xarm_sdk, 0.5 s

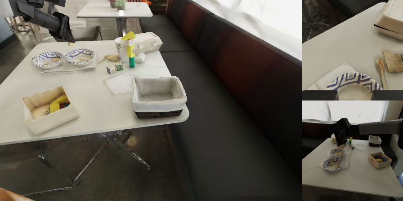R 682 23 119, 81 -17 -55, -23 -97 -3, 8. Camera 102 -530 410, 70 18 -69, 28 -96 3
arm.set_servo_cartesian([682.2, 23.3, 118.5, -176.9, -56.2, -15.7])
arm.set_gripper_position(97)

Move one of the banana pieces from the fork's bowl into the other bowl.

arm.set_servo_cartesian([680.9, 31.0, 113.0, -177.4, -55.7, -13.8])
arm.set_gripper_position(100)
